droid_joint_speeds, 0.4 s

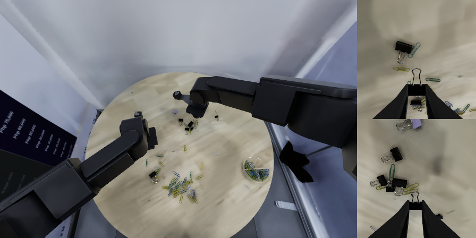R joints -52 12 87 -57 -53 13 66, 567 -45 54, 1 -1 -100, 91 -42 1, 17. L joints 14 -23 -51 96 34 61 -82, 419 154 58, -1 -4 -100, 23 -97 4, 24. Torso joints 168. Base. Camera 218 25 645, 49 1 -87, 1 -100 -1

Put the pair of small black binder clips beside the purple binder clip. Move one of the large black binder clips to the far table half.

[0.01, -0.33, -0.16, 0.38, -0.10, -0.41, 0.06, 0.90, 0.61, -0.37, -0.14, -0.65, 0.67, -1.54, 0.35, 0.87, 0.000, 0.000, 0.000, 0.000]
